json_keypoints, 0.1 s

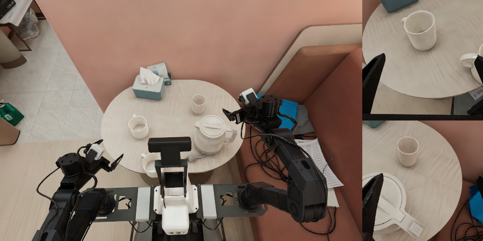R 299 -252 305, 83 31 -47, 41 -90 12, 101. L 164 257 215, 81 -43 -39, -53 -83 -19, 101. Camera -162 -13 963, 52 -2 -86, -3 -100 0
{"right": {"points": [199.5, -289.2, 361.7, 273.8, -197.2, 297.9, 323.2, -306.7, 312.4]}, "left": {"points": [66.9, 308.7, 261.2, 132.4, 206.7, 203.2, 196.6, 306.6, 226.2]}}

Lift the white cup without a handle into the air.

{"right": {"points": [234.2, -280.0, 359.7, 300.1, -184.8, 291.4, 356.1, -291.2, 304.4]}, "left": {"points": [81.6, 307.0, 269.2, 139.1, 201.6, 208.8, 210.1, 297.0, 231.2]}}
